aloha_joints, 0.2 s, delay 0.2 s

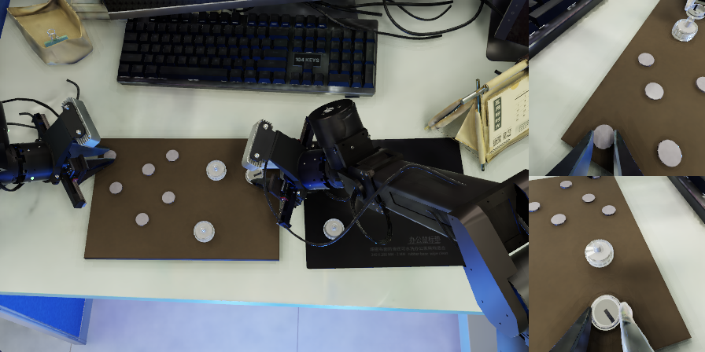R joints 31 122 69 6 -33 -33, 376 30 25, 19 76 -62, 97 -25 -1, 26. L joints 15 115 62 -18 49 66, 403 282 23, 40 -67 -62, -86 -51 1, 18. Camera 23 -9 861, 38 4 -92, 3 -100 -3
[0.270, 2.001, 1.075, -0.308, 0.854, 1.147, 0.21, 0.536, 2.121, 1.206, 0.097, -0.576, -0.574, 0.30]

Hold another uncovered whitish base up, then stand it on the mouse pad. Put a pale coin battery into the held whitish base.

[0.270, 1.982, 1.088, -0.345, 0.865, 1.151, 0.13, 0.535, 2.102, 1.214, 0.068, -0.579, -0.577, 0.18]
